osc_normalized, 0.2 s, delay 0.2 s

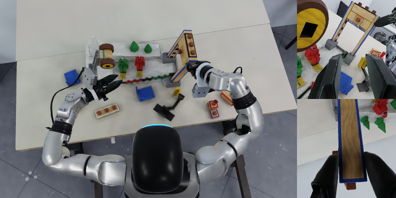R 352 -131 192, 62 30 -73, -11 95 29, 31. L 311 131 189, 50 -86 -11, -76 -50 41, 30. Camera -32 36 1013, 31 -1 -95, -4 -100 0

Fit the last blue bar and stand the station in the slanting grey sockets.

[0.000, 0.000, 0.000, 0.000, 0.000, 0.000, 0.57, 0.000, 0.000, 0.000, 0.000, 0.000, 0.000, 0.27]
